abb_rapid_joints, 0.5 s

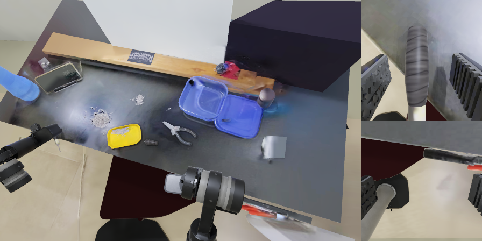R joints -69 76 101 -107 13 130 -6, 480 -427 81, -1 1 -100, -1 -100 -1, 80. L joints -115 -102 147 -75 19 98 -91, 615 168 32, 46 30 -84, 60 -80 5, 49. Camera 469 -465 750, 32 16 -93, 13 -98 -13
T_ROB_R: MoveAbsJ [-69.4,75.6,100.7,-106.7,12.6,130.3,-6.5], vmax, fine, tool0;
T_ROB_R: g_MoveTo 80.0;
T_ROB_L: MoveAbsJ [-115.5,-102.5,146.7,-75.0,18.9,98.4,-91.4], vmax, fine, tool0;
T_ROB_L: g_MoveTo 48.5;

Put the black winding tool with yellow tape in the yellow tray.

T_ROB_R: MoveAbsJ [-69.1,75.6,100.7,-106.5,12.6,130.4,-6.5], vmax, fine, tool0;
T_ROB_L: MoveAbsJ [-115.0,-102.5,146.7,-73.4,19.2,97.1,-92.3], vmax, fine, tool0;
T_ROB_L: g_MoveTo 5.2;
